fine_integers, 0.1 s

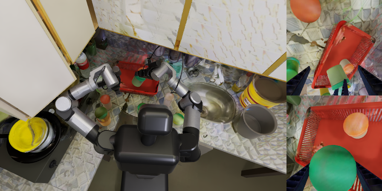R 549 69 178, 43 48 -76, 16 -87 -46, 88. L 427 226 251, 37 5 -93, 87 33 37, 102. Camera -193 20 1269, 47 1 -88, 5 -100 1
54941,6872,17773,-25547,-643,-6412,8764,42675,22639,25068,16348,23149,3744,10191

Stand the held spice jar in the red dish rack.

57528,4096,17538,-26267,-3094,-7746,4698,42668,22633,25047,16360,23136,3748,10340
